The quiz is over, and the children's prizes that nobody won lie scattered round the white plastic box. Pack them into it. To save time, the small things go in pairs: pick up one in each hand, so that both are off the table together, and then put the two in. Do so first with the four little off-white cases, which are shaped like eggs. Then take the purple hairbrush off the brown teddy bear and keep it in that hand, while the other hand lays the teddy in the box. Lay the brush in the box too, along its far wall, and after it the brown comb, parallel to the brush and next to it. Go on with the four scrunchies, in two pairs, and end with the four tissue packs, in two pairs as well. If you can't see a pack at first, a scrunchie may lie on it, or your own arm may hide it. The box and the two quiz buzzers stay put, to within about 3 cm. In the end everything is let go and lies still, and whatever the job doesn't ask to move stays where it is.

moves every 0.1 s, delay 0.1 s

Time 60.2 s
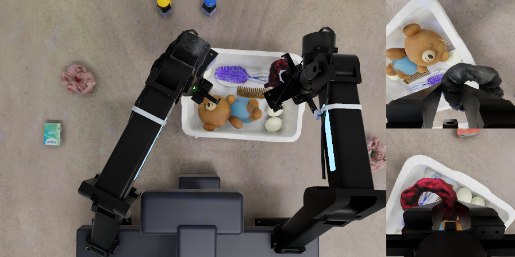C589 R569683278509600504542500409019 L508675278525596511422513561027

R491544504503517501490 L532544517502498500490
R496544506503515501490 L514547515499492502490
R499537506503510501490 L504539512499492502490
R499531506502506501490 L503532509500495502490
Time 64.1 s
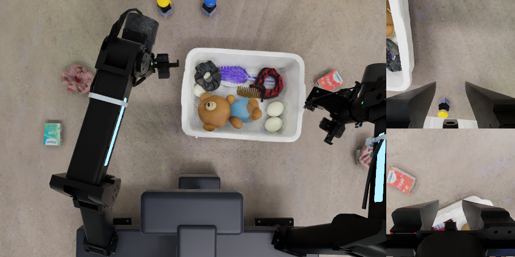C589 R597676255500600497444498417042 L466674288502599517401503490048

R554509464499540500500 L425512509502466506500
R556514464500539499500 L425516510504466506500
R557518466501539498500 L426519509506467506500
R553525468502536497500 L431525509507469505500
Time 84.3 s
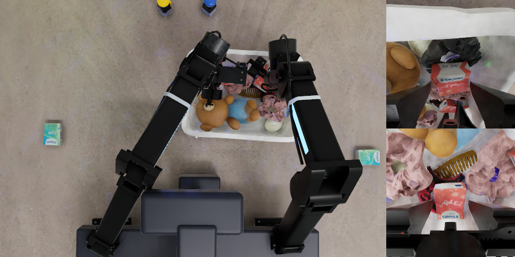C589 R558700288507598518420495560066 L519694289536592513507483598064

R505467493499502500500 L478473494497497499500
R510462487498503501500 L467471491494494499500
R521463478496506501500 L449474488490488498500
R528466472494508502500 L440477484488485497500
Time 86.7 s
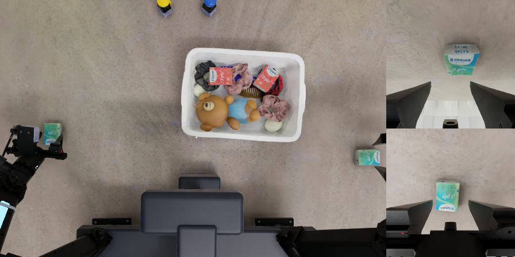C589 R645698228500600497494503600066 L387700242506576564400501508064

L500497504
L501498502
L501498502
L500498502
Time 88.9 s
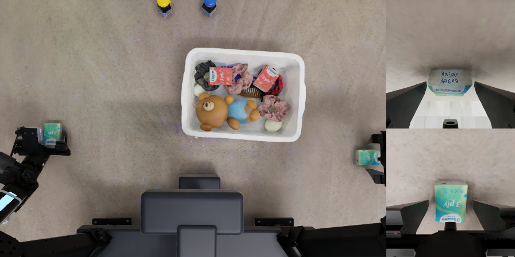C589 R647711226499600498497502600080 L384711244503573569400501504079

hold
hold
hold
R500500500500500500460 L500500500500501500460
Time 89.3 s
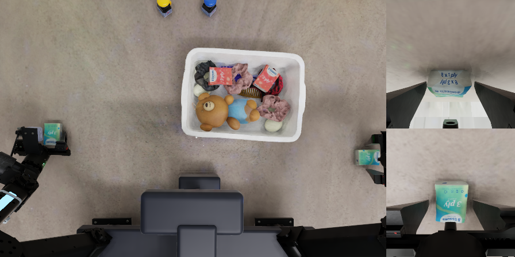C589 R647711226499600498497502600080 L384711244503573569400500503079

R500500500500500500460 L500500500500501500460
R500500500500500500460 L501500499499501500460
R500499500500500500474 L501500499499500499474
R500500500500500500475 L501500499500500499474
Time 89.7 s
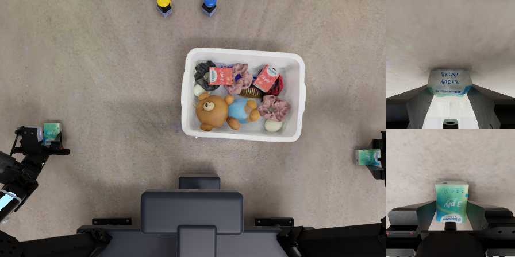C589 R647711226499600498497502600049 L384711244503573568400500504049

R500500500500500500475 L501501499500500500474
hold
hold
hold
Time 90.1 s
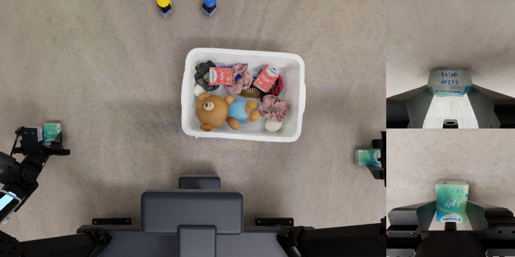C589 R647711226499600498497502600049 L384711244503573568400500504049

hold
R499489500 L501490498
R498479501 L502480497499501500490
R490468507499500501490 L514471503498506499490
R482464513498501502490 L528468509496511497490
R469466519496502503490 L549469516493519495490
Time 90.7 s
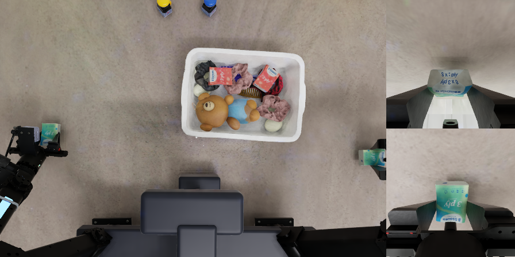C589 R645701228499600497496503600049 L389701246508575566401502510049

R461468522496502503490 L560472518491523495490
R457472523495503503490 L568475519491526495490
R457474524495503502490 L570477518492527496490
R457477523496504501490 L571479518493528497490
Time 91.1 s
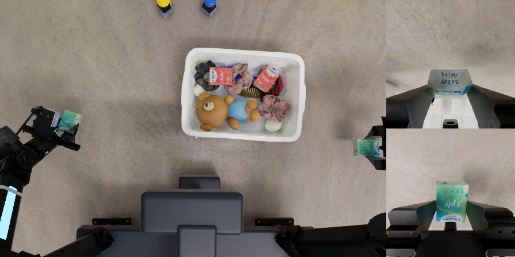C589 R631691236497600493497507600049 L410692253530579554408509538049

R457479523496504501490 L571480519494528497490
R457481522497504500490 L571482518496528497490
R456483522498503500490 L573482516497528497490
R456484522499504500490 L574483515499527497490
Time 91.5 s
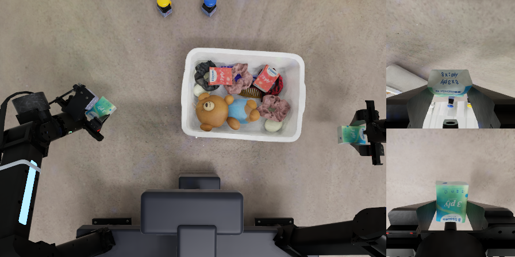C589 R613683246496599489499511599049 L440684263550581531431515571049

R456485523499504499490 L574484515500527496490
R456487522500504499490 L573486515501526496490
R456489521500504499490 L573487514502525496490
R458491520501504499490 L574490512503523495490
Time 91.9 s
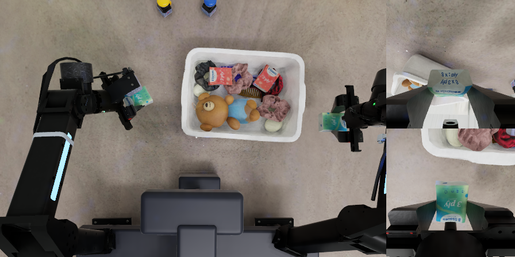C589 R596679255498599490501510599049 L468679271559579513460516590049

R457492520501504498490 L575492511504522495490
R458496520502504498490 L575495511505521494490
R459498519502504498490 L575497510506521494490
R461503519502505499490 L574502509507519493490
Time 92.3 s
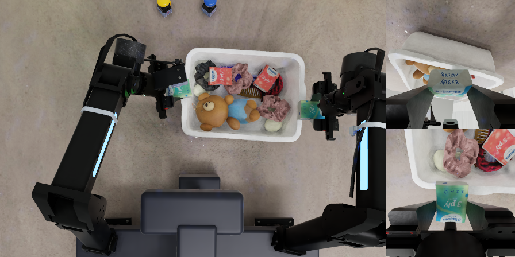C589 R582677262500600492503508600049 L493677276565576502484511598049

R462506519503505499490 L574506507507518493490
R464513518503506499490 L572512506507516493490
R467517517503506499490 L570516504507514493490
R475523514502506499490 L559521502506510494490
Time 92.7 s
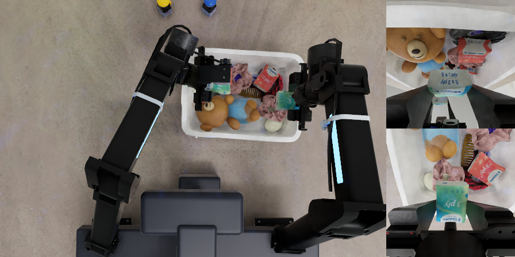C589 R566681270502600497508503600049 L525682281570571493510500600049

R481526510501505499490 L550523501505507494490
R490527505500504500490 L537522502503504495490
R494526503 L528521502501502496490
R498522501 L518516501
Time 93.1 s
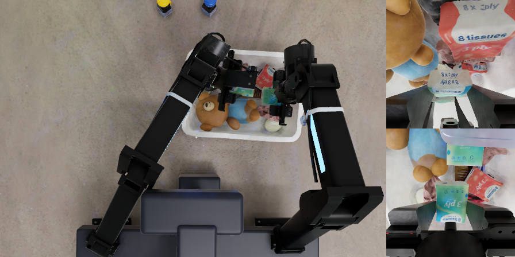C589 R561690272502600498512502599049 L540692281572569491517495598049

R499518500 L513511500
R499510500 L508504500
R499504500 L505500501
R499501499 L503500501
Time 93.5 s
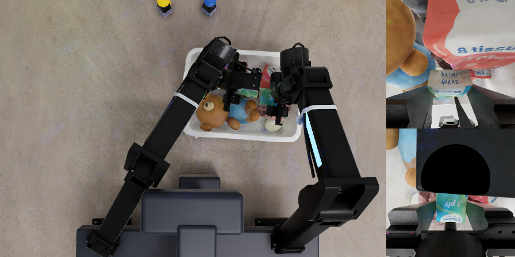C589 R561695273502600499513501599049 L543694281573568491517495598049

R499501498 L503500500
R499501498 L502501500
R499501498 L502501500
R499501498
R499501498
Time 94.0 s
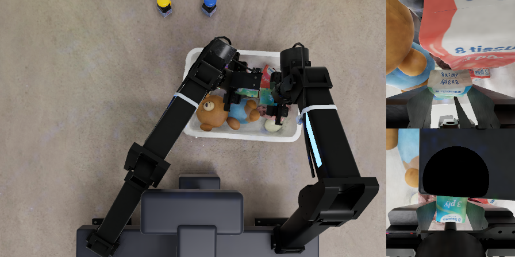C589 R561695273502600499513501599049 L543695281573568491517495598049

R499501498
hold
hold
hold
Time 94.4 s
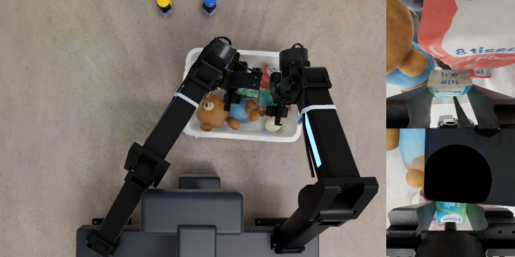C589 R560695272502600498513502599049 L543695281573567491517495598049

hold
R500500500500500500518 L500500500500500500517
R500500500500500500518 L500500500500500500517
R500500500500500500514 L500500500500500500513
hold
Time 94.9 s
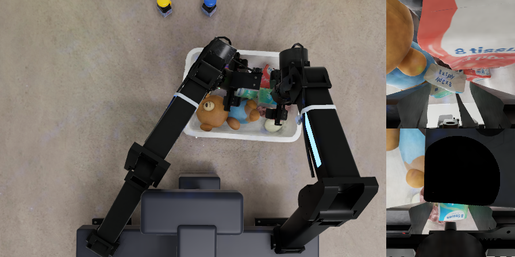C589 R560695272502600498513502599065 L543695281573567491517495598064

hold
hold
hold
R500490500 L493492501
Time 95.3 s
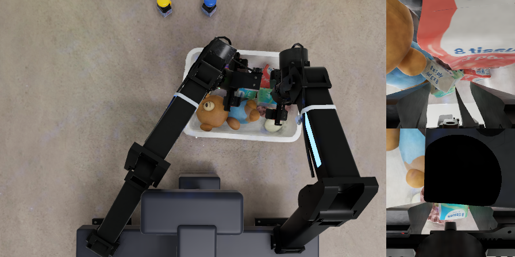C589 R560695272502600498513502599066 L543695281573567491517495598064

R500479500 L486484502
R501467498502495500500 L473473500498496503500
R503460496503490500500 L462466499496493505500
R506460491505481499500 L447466495491486509500
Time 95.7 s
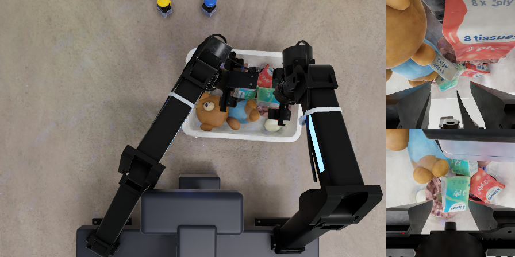C589 R560685271502600499508501600066 L536686280572569491514498599064

R510463487506474499500 L437470489487479513500
R513470484508468498500 L430475483486473515500
R513476483509465497500 L428478481486470516500
R513480483510463496500 L428482479489468515500
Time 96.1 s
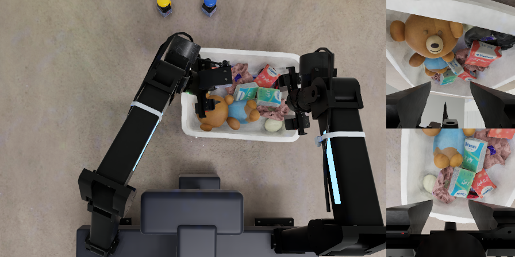C589 R564673264501600507473493596066 L510675273562579499482515597064

R513482485512463495500 L428485476490467514500
R514484484512464493500 L427486476494466513500
R514485485513466491500 L427486476496465512500
R514487485513467490500 L427488475499464511500
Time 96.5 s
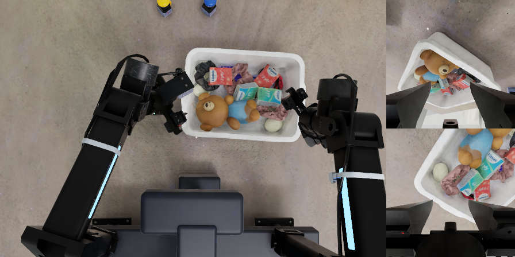C589 R569669256501598518439486578066 L487670263548587511446520582064

R514487485513468489500 L428489474502463510500
R514488485513470488500 L427489473505462509500
R514488485514472487500 L427489473507462508500
R514489486514474486500 L429490473509461507500
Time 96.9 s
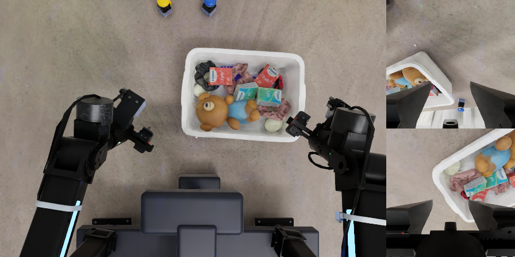C589 R574666247504595532413487548066 L460666250528591530413511548064

R513489487513475485500 L431490473510462506500
R511490491511480487500 L445491479510468505500
R508490495510485489500 L457492484509475504500
R504492501507491494500 L476495492506486503500
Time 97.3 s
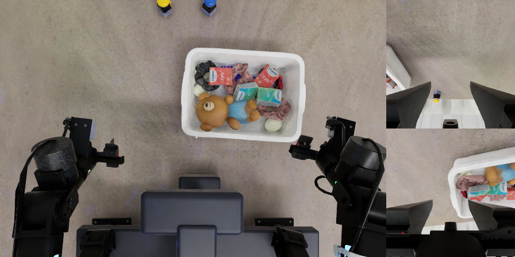C589 R579664240508589544403498523066 L438663239506588547400502507064

R502493505505495497500 L489496498504494502500
R501494506504498499500 L496497501502498502500
R500494506504499499500 L496497501
R500494505504499499500 L496497501
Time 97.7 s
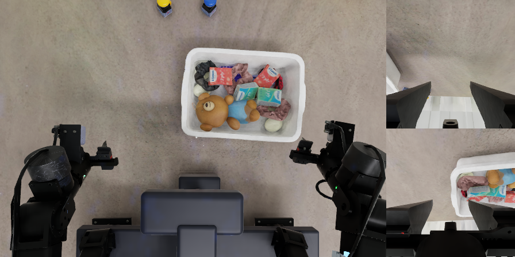C589 R579664239509588546402501517066 L435663238501587549400502499064

R501494505504499499500 L496497501
R501495504503499500500 L497497501
R500497503 L498498501
R500498502
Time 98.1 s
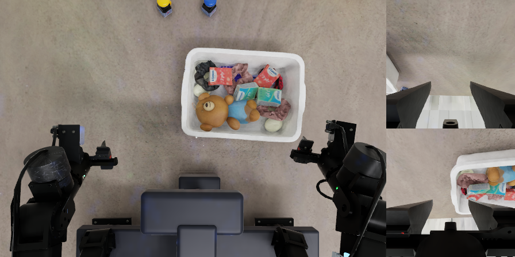C589 R580663240509587549401500517066 L434662238500587550400500499064

R500498501
hold
hold
hold
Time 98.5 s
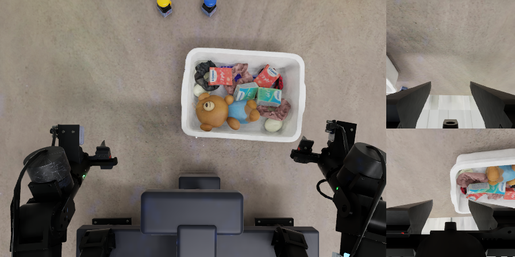C589 R579662240508587549401500517066 L434662238499587550400500498064

hold
hold
hold
hold
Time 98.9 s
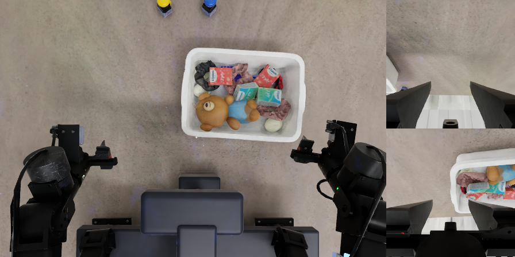C589 R580662240508587549401500517066 L434662238499587550400500498064

hold
hold
hold
hold
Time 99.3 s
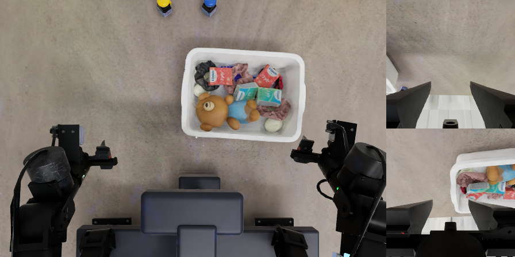C589 R580662240508587549401500517066 L434662238499587550400500498064

done
